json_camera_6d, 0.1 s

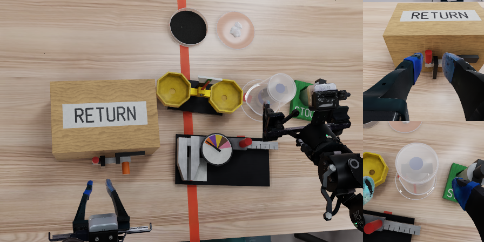R 210 -37 837, -24 -60 77, 97 -10 22, 89. L -142 108 742, -12 -91 39, 97 -4 22, 24. Camera 873, 20 -20 -96
{"right": {"position": [0.210, -0.037, 0.837], "rotation": [0.055, -0.795, -0.604, 0.970, -0.101, 0.221], "gripper": 0.089}, "left": {"position": [-0.142, 0.108, 0.742], "rotation": [0.188, -0.406, -0.894, 0.974, -0.038, 0.223], "gripper": 0.024}}

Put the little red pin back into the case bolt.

{"done": true}
